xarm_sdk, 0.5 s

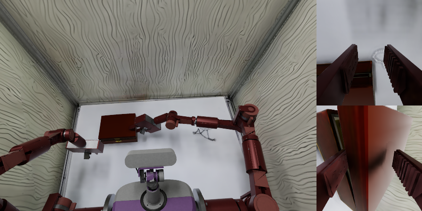R 466 121 96, -2 82 -58, 8 57 81, 52. L 319 344 150, 0 -1 -100, 8 100 -1, 29. Camera 52 -20 1142, 48 -2 -87, -6 -100 -1
right.set_servo_cartesian([466.0, 121.4, 96.3, 125.3, -4.6, 178.1])
right.set_gripper_position(483)
left.set_servo_cartesian([319.1, 343.8, 150.0, -179.7, 0.1, 175.3])
left.set_gripper_position(272)

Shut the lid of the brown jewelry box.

right.set_servo_cartesian([465.8, 103.0, 104.9, 125.4, -2.9, 179.1])
right.set_gripper_position(613)
left.set_servo_cartesian([319.4, 343.8, 150.0, -179.7, 0.0, 175.3])
left.set_gripper_position(278)
